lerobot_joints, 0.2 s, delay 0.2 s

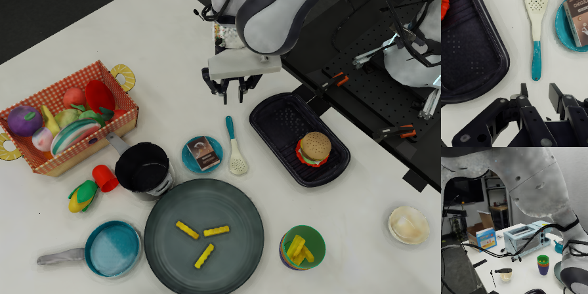R joints 2 16 -29 -139 40 150 62, 432 -211 80, 10 16 -98, 84 -54 0, 33. Camera 764 124 756, -30 -34 -89, -76 65 1
{"j1.pos": 2.1, "j2.pos": 16.0, "j3.pos": -28.7, "j4.pos": -139.2, "j5.pos": 39.9, "j6.pos": 149.9, "j7.pos": 61.8, "grip.pos": 38}

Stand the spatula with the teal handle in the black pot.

{"j1.pos": 0.9, "j2.pos": 16.2, "j3.pos": -28.1, "j4.pos": -138.4, "j5.pos": 42.2, "j6.pos": 148.8, "j7.pos": 61.2, "grip.pos": 38}
